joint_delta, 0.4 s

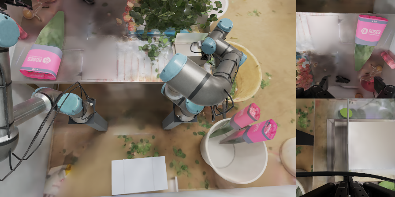R joints 50 -105 131 -115 -91 48, 342 -467 134, -2 -1 -100, 100 4 -2, 4. L joints 73 -128 88 -77 -81 -16, 290 443 564, 48 2 -88, -2 100 1, 88. Camera -248 -8 1097, 30 -7 -95, -3 -100 7

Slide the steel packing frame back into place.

R467471518509499467496
